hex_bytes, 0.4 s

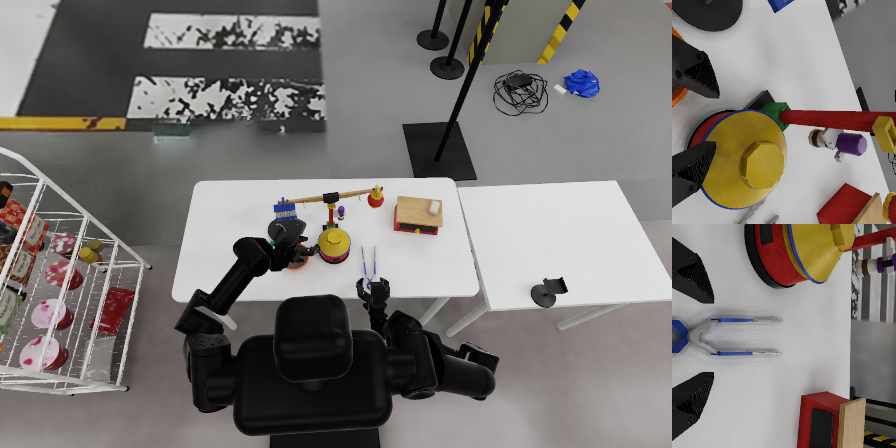R 157 1350 507, -2 50 87, 100 0 2, 65. L -87 1248 619, 39 71 59, 83 1 -56, 40. Camera 1395, 1 87 49, 100 -1 0

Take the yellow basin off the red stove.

80080080080080080035C8FB93D8337CE820829834
